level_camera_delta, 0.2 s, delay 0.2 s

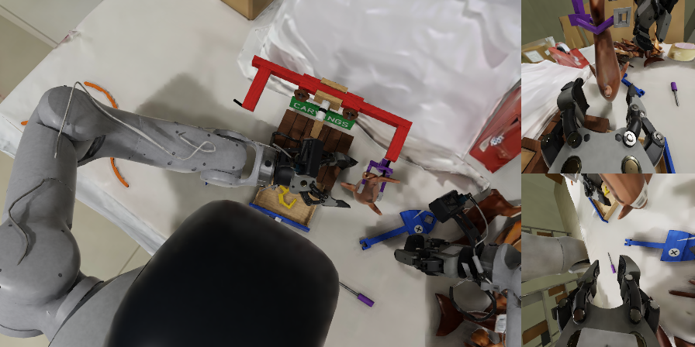R 260 1092 112, -75 62 22, 65 66 38, 33. L 171 1127 243, 98 4 -20, -20 6 -98, 70. Camera 1221, 0 97 23, 100 0 0

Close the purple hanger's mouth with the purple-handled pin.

R474544439514456441501 L500500499500500500501
